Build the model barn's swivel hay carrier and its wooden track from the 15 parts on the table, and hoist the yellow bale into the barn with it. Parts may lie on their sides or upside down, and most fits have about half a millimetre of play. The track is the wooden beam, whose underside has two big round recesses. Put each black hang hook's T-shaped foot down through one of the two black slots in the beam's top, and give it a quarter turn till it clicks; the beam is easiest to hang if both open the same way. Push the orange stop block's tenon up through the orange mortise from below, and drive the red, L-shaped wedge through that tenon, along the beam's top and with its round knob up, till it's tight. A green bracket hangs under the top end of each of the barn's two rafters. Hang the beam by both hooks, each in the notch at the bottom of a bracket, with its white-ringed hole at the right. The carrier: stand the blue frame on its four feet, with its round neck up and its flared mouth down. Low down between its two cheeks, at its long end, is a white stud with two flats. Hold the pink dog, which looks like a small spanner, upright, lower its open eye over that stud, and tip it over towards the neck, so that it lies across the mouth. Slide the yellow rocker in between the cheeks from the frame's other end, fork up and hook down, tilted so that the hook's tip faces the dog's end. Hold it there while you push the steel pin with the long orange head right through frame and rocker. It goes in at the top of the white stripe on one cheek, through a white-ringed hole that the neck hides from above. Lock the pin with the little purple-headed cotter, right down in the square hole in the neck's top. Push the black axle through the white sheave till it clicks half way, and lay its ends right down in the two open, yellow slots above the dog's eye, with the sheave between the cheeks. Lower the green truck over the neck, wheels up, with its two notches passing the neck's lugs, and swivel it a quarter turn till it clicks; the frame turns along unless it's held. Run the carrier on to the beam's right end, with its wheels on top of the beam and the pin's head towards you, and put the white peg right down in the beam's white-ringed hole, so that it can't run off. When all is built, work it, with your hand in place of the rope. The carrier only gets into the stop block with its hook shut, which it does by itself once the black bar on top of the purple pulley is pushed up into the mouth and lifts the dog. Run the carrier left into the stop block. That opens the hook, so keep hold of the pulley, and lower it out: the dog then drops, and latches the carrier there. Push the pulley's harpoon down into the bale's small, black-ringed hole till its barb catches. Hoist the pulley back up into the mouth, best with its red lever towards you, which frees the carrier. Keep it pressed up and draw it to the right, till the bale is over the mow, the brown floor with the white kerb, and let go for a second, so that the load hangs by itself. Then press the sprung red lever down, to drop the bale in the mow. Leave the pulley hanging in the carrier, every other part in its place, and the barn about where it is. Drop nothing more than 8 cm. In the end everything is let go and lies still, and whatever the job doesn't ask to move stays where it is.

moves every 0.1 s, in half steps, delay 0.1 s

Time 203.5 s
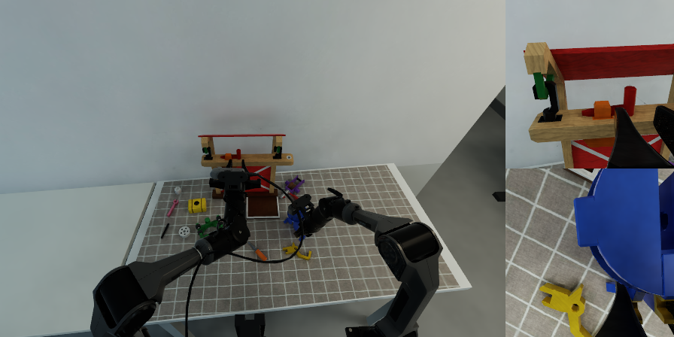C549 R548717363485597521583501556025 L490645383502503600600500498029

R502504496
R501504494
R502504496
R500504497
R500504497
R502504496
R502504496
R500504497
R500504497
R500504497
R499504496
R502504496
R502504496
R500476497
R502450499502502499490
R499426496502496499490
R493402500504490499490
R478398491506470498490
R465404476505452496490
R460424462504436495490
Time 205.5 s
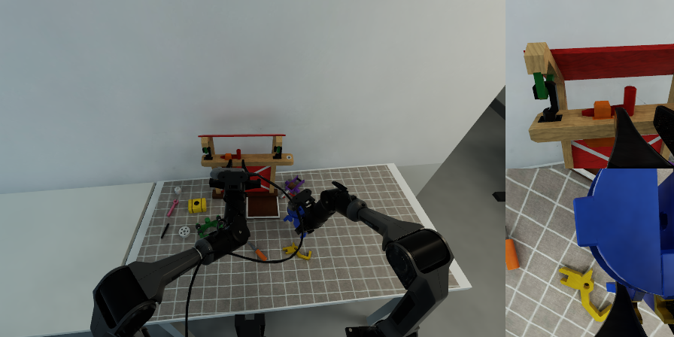C549 R547706360484597517578502562025 L490645383502503600600500498029

R456440458501430494490
R455456456500428497490
R454466457502426499490
R454476457503426500490
R454482457501426502490
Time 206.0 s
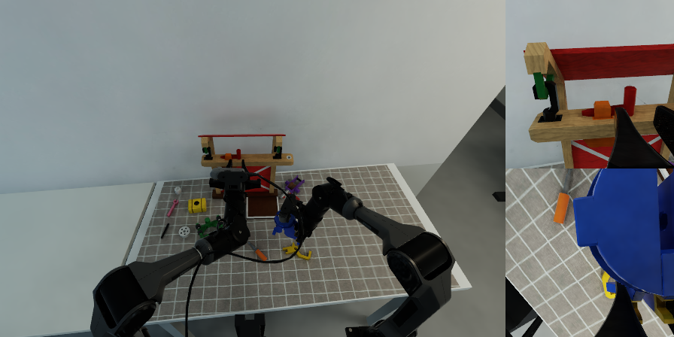C549 R539699352481598506541502591025 L490645383502503600600500498029

R454490457500426503490
R454498457501426504490
R455508459499428506490
R456516460500432507490
R461528464500440507490
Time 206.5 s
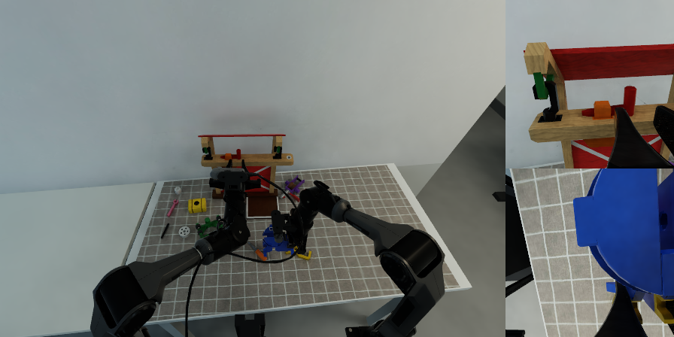C549 R530701343478598495491503600025 L490645383502504600600500498029

R465536469500446507490
R475546479500460507490
R480550490502474506490
R488532497501486504490
R490512500502494503490
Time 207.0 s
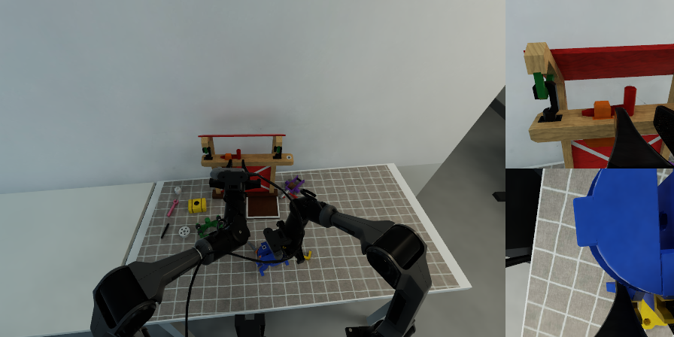C549 R524710338478597487462504592025 L490645383502504600600500498029

R493496500
R496492501
R496492501
R496492501
R496492501
R496492501
R496492501
R497492500
R497492500
R498492501
R498494501
R498494501
R498492501
R498492501
R498494501
R498494501
R498494501
R498494501
R498494501
R498494501
R498494501
R498494501
R498494501
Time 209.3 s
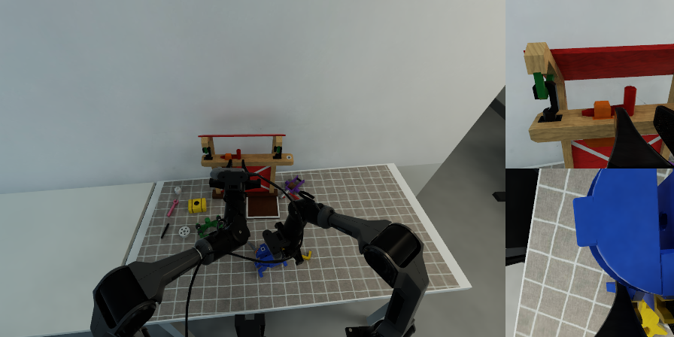C549 R524712338477596487460503592025 L490645383502504600600500498029

R498496501
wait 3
R500504500
R501510502
R503516500
R504522502
R505526504499502498490
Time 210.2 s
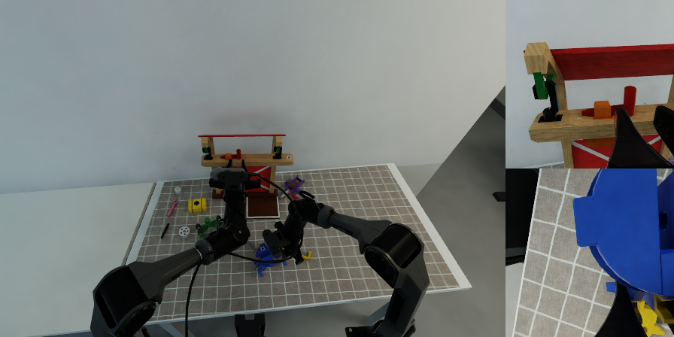C549 R523711338476596488460502591025 L490645383502504600600500498029

R507528502
R507530500
R507532500
R507530500
R506532501
